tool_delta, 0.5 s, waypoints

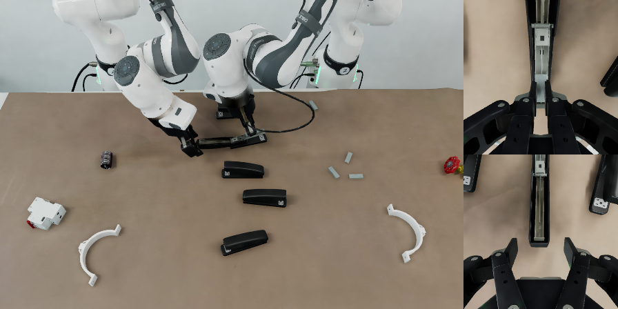R -90 849 638, 39 91 11, 27 0 -96, 66. L 72 837 682, 28 96 8, -27 0 96, 11. Camera 891, 1 81 58, 100 -2 0

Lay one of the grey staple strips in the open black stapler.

R500500500500500500501 L498501499500500500519
